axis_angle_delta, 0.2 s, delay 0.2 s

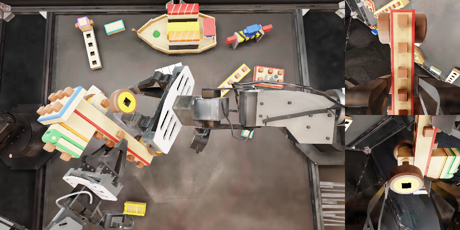R 43 96 311, 13 85 -50, -86 35 36, 51. L -30 133 234, 71 -45 -54, -1 76 -65, 31. Camera -29 15 697, 13 0 -99, -1 -100 0

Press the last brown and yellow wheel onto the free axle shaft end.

right position: 0.2 1.5 0.7; rotation: 0.97 0.20 -0.16 2.7; gripper: 1.0
left position: 0.0 0.0 0.0; rotation: -0.70 0.71 -0.10 0.1; gripper: 0.0
